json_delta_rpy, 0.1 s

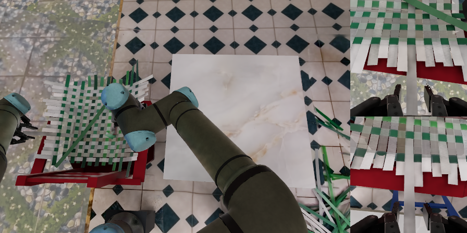R 403 151 81, 1 -14 -99, 100 7 0, 40. L 377 683 33, 1 -17 -98, -100 -5 0, 39. Camera 165 -15 916, 32 7 -94, 4 -100 -6

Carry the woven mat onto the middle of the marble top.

{"right": {"position": {"x": 0.0, "y": 0.0, "z": -2.1}, "grip": 0.45}, "left": {"position": {"x": 0.1, "y": 0.2, "z": -1.6}, "grip": 0.45}}
